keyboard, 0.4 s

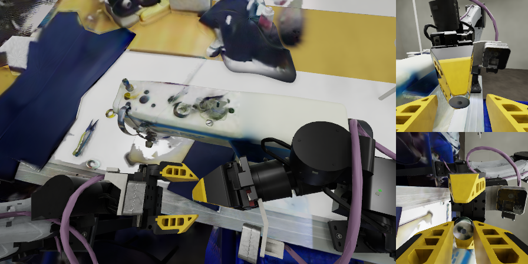R -7 325 25, -95 27 -16, -28 -96 3, 20. L -24 329 22, 99 -15 -1, -2 -2 -100, 54. Camera 563, -4 92 39, 100 4 0

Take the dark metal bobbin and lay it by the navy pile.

R> r1 x7
